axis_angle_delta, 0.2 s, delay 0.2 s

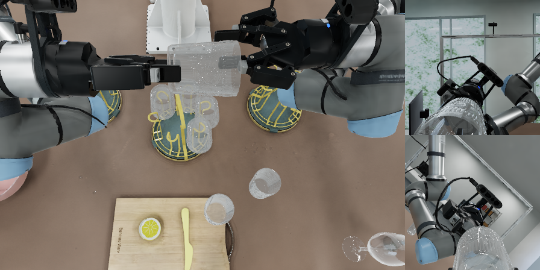R 596 -17 513, 1 100 0, 73 -1 69, 66. L 566 53 519, 6 -100 0, -100 -6 0, 45. Camera 834 -16 815, -40 9 -91, 7 100 7

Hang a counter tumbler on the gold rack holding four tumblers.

right position: 0.0 -2.5 0.5; rotation: 0.44 -0.80 0.41 0.1; gripper: 2.6
left position: -0.1 -0.1 0.2; gripper: 4.4
